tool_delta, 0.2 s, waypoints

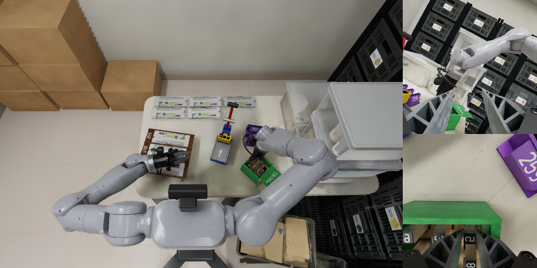R 313 1140 474, 2 100 3, 73 -4 68, 14. L -55 939 395, 97 -18 15, 4 -50 -87, 33. Camera 1212, 0 88 48, 100 -1 0

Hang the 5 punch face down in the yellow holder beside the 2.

R500502488499500500486 L500500500500500500501
